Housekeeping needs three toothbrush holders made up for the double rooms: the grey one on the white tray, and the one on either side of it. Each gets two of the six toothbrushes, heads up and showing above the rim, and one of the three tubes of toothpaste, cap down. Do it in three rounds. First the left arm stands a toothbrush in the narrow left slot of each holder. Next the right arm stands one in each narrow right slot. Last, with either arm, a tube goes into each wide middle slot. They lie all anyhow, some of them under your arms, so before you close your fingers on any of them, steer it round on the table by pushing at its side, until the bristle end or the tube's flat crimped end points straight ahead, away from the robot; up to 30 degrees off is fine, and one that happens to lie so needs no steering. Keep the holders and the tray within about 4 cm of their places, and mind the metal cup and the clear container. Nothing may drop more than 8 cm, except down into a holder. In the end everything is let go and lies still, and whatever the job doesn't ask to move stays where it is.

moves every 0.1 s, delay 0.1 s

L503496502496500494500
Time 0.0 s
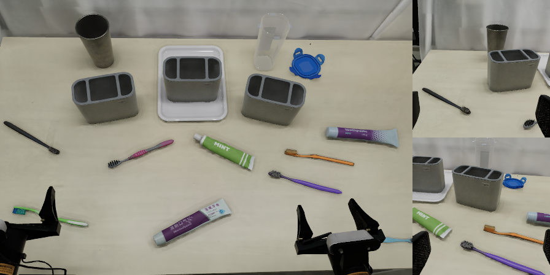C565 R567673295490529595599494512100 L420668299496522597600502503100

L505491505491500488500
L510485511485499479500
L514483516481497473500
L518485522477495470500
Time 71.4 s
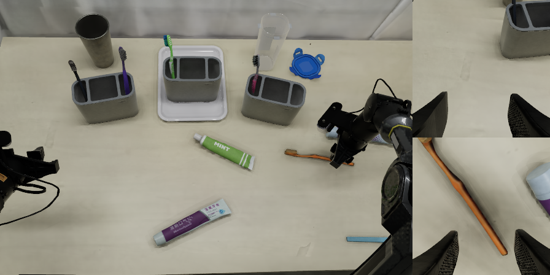C565 R594708339501600502565498576049 L415673321494570571600500508050

hold
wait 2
R499513499
R498526499
R498530498
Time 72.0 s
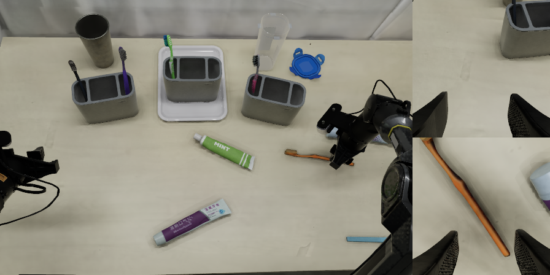C565 R594710338500600500565500576049 L415673321494570571600500508050

R499527501
R499516499
R498509496
R497505488501503499500
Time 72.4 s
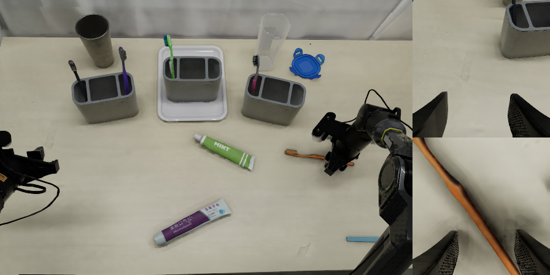C565 R593718337500600499565501576049 L415673321494570571600500508050

R496502482501505499500
R492499473501512499500
R488497467501516500500
R483497464501520500500
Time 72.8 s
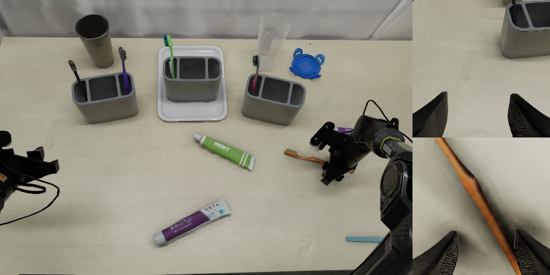C565 R592720330500600499571501571049 L415673321494570571600500508050

R479497465502521500500
R473498468502521499500
R470498471502521499500
R467497476502521499500
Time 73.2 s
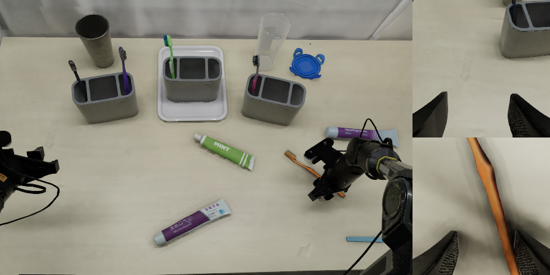C565 R585719317499600498585502553049 L415673321494570571600500508050

R465498477502521500500
R462497482503520500500
R460498484503520500500
R461497490503519500500
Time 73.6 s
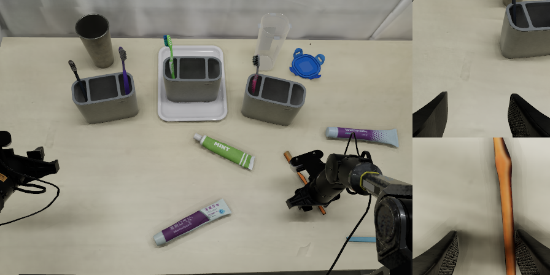C565 R573719309500600497595501532049 L415673321494570571600500508050

R462497494503519500500
R474497499502513500500
R485497503502507500500
R498496515502502500500
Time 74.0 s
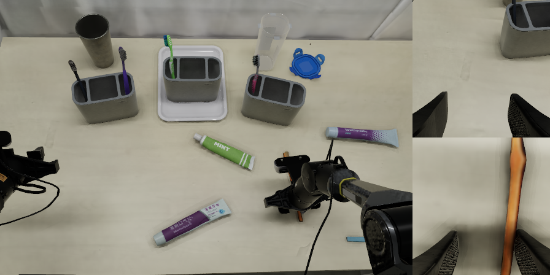C565 R562719306500600497599500514049 L415673321494570571600500508050

R504496527
R504497539
R505498543
R503499539
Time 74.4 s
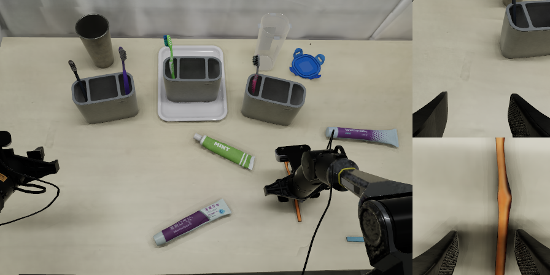C565 R563719315500600500599500512049 L415673321494570571600500508050

R502499534
R501499520
R501499510
R501499504
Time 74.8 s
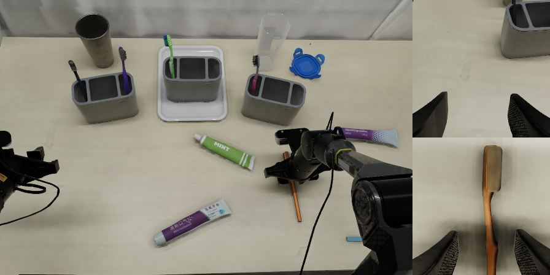C565 R564719325500600500599501513049 L415673321494570571600500508050

R500499503
R500498503
R500498503
hold
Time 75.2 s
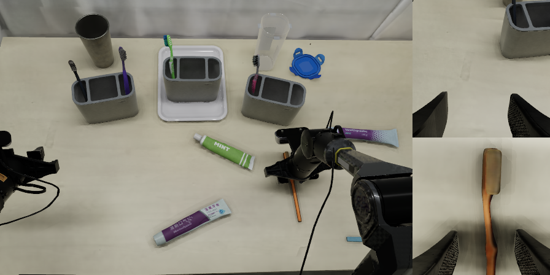C565 R564719325500600499599501513049 L415673321494570571600500508050

hold
hold
hold
hold
R501500499501502500460
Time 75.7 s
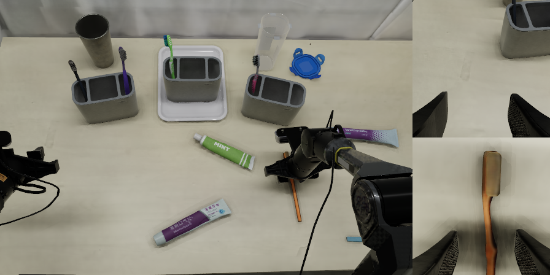C565 R564719325500600500599501513049 L415673321494570571600500508050

R503500499501504500460
R503500499501503500465
R502500498500503499485
R502500498500502499490
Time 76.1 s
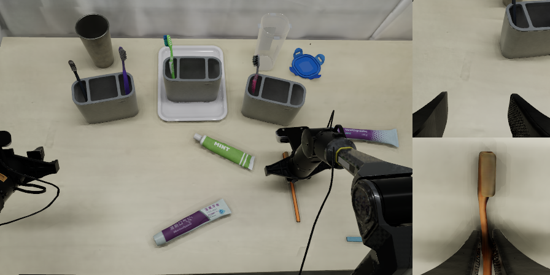C565 R564719325500600500599500511010 L415673321494570571600500508050

R501500498500501500490
R495488505504500501490
R490476512507499502490
R476463528515499505490
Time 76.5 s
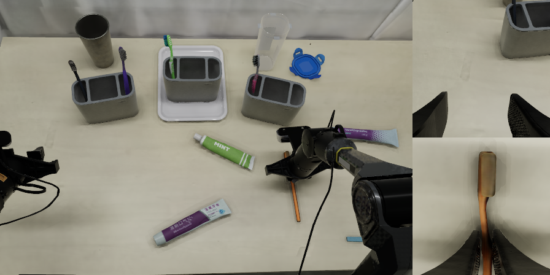C565 R564717326500600501599500510010 L415673321494570571600500508050

R464455543522497507490
R455451551527497510490
R451449553530497511490
R449446551530498513490
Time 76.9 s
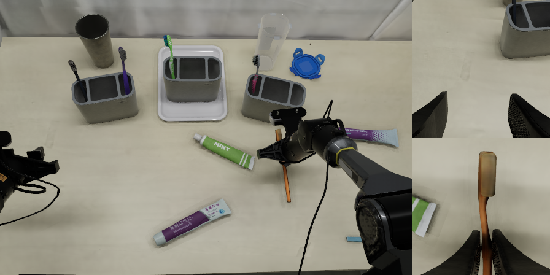C565 R555705338495597522599502515010 L415673321494570571600500508050

R448443549530498514490
R447439546529498515490
R447436543529498515490
R448432538529498516490
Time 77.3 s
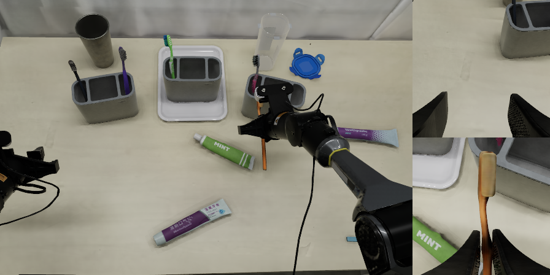C565 R540690353483585550598508520010 L415673321494570571600500508050

R449430535528498516490
R455434530525498516490
R460438527522499515490
R470450522517499511490
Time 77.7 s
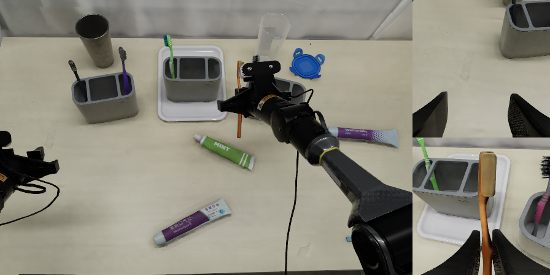C565 R526673363470566570595515526010 L415673321494570571600500508050

R477460519513499508490
R486475513508499505490
R491487508505500503490
R494493504503500502490
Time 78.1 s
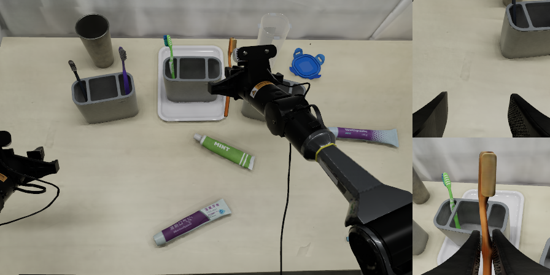C565 R520662369466554577594519529010 L415673321494570571600500508050

R495494504502500502490
R495494503
R495494503503499501490
R496494502
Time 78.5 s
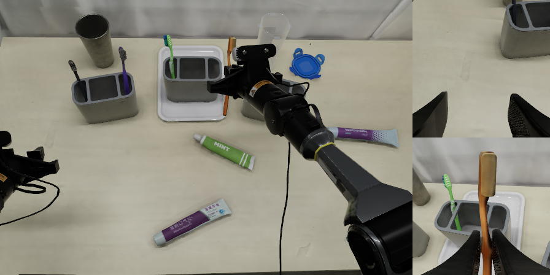C565 R520662369466554577594519529010 L415673321494570571600500508050

R497495502
R499497501
hold
hold
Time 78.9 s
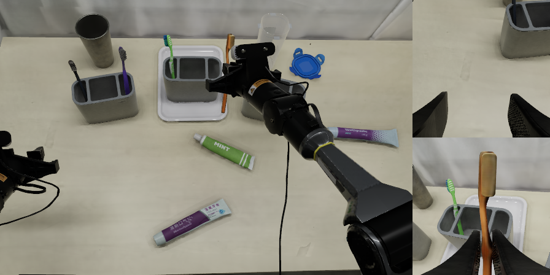C565 R519661370465552578594519530010 L415673321494570571600500508050

hold
R497493513504500500490
R493486526508500500490
R491480539513501501490
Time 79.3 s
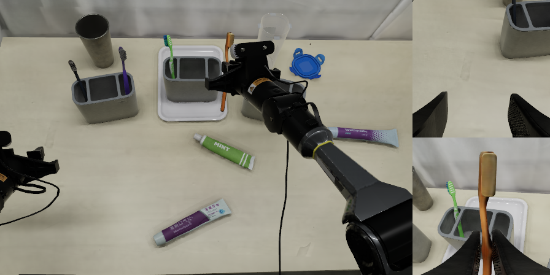C565 R518660372464550579593519530010 L415673321494570571600500508050

R490477546517501500490
R492481547518503499490
R495485547519506498490
R500495540515508498490
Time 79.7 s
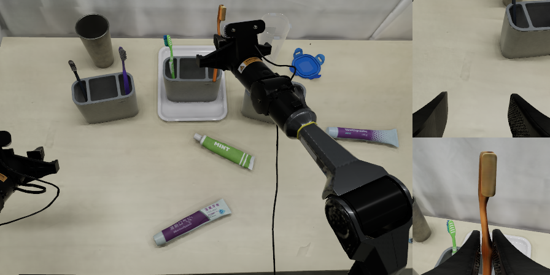C565 R514654386464535587593514533010 L415673321494570571600500508050

R502503532511509498490
R501515521506508499490
R499523515504507499490
R500528508502506499490
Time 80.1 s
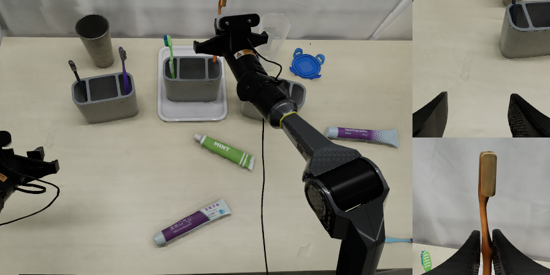C565 R514656397474525593596509525010 L415673321494570571600500508050

R500528504501505499490
R500529500500504499490
R500533497499504499490
R500538495498505499490
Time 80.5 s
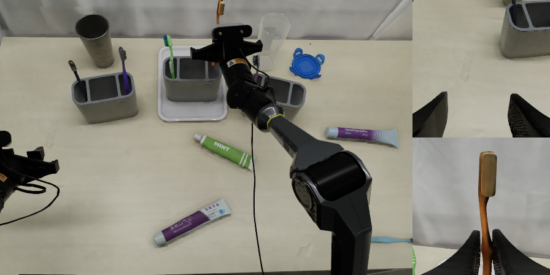C565 R514665399479523595598506520010 L415673321494570571600500508050

R500540494498505499490
R500541492498504500490
R501540491499504500490
R501536492499504500490
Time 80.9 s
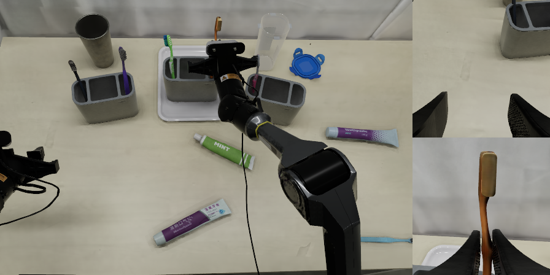C565 R514677397485525596599505514010 L415673321494570571600500508050

R500531492
R499519494
R500511496
R500505497
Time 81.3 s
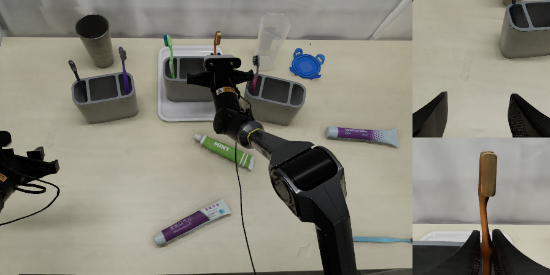C565 R514685395488525596599505511010 L415673321494570571600500508050

R500503497
R500503497
R500504497
R499502498
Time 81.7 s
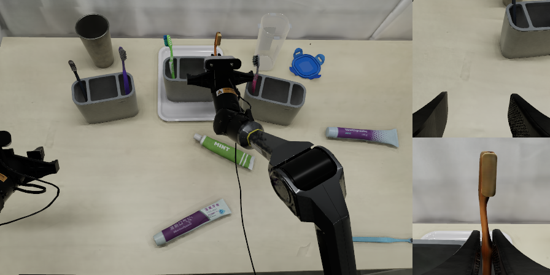C565 R514686395488525596599505511010 L415673321494570571600500508050

hold
hold
hold
R500499499500500500540
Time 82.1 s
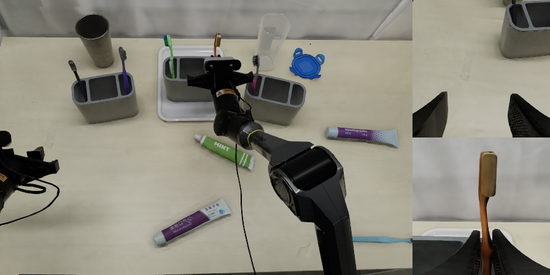C565 R514686395488525596599505511010 L415673321494570571600500508050

R500499498500500500540
R500499499500500500531
R500498499500500500511
R500497500
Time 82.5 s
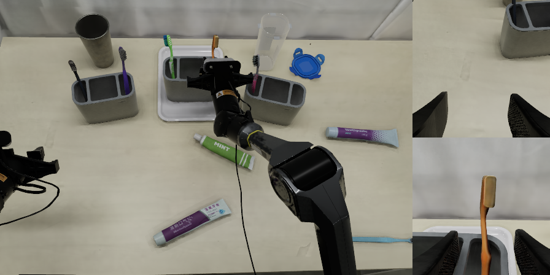C565 R514687394488526596599504511049 L415673321494570571600500508050

R500496500
R500497500
R500497500
hold
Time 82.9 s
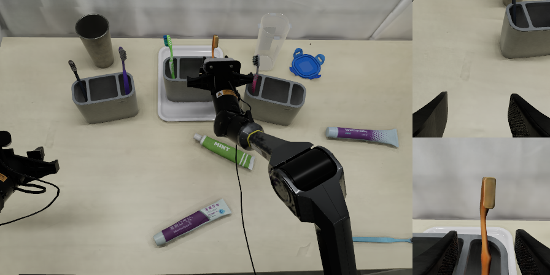C565 R514687394488526596599504512050 L415673321494570571600500508050

hold
hold
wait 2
R503495485499499500500
R505490470498498501500
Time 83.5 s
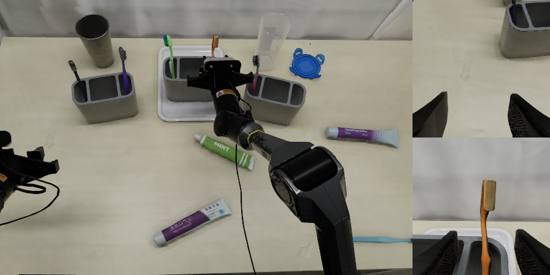C565 R514686394488526596599504512050 L415673321494570571600500508050

R516486464493496502500
R525482466489494504500
R546487474484497504500
R566494482480501504500
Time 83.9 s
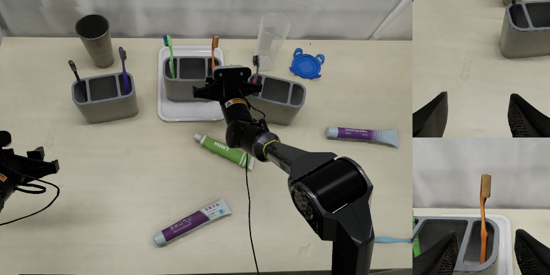C565 R518681382482533593598508516050 L415673321494570571600500508050

R580502485480506503500
R584506485480509502500
R583509482481512502500
R581510480482514502500
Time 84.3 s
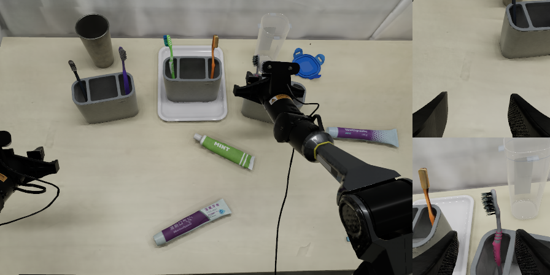C565 R544679376486551585599516506050 L415673321494570571600500508050

R580512475483515502500
R580513472483516503500
R578514467482517504500
R577514464482519504500
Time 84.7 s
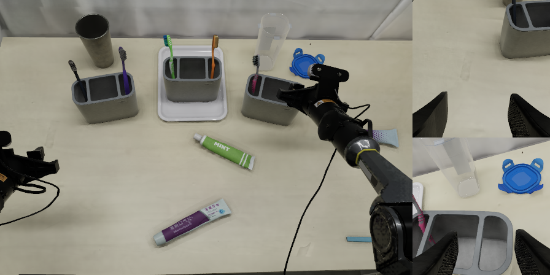C565 R570681367498565576597519487050 L415673321494570571600500508050

R574515458482520504500
R573516455482520505500
R570517450482520506500
R567517446482521507500
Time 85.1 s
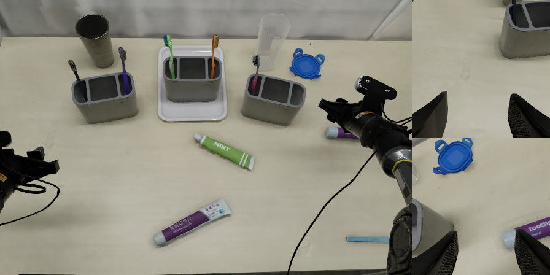C565 R594684354509578562590520462050 L415673321494570571600500508050

R562516441481522508500
R559516438481523508500
R554516433481524509500
R551515431481525510500
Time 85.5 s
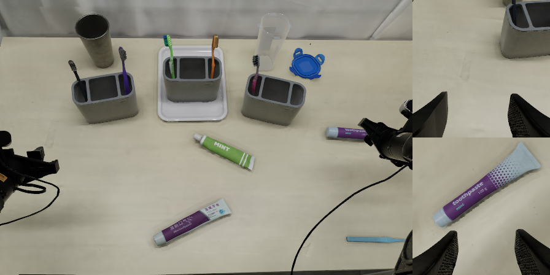C565 R614689334515589543576517437050 L415673321494570571600500508050

R545515427481526511500
R541515425481526511500
R535517424482527512500
R530520423482527513500
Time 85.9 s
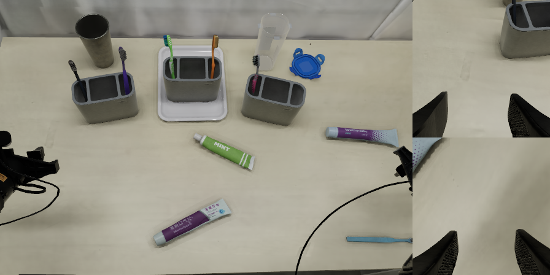C565 R627693310512597520553511416050 L415673321494570571600500508050

R521528432485524512500
R514535440486521512500
R506537459490514509500
R500536473493508507500
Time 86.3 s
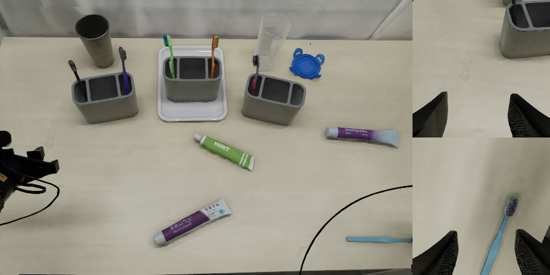C565 R634700290504600504528503404050 L415673321494570571600500508050

R499525486496504504500
R500515493498502502500
R501508495
R500507495
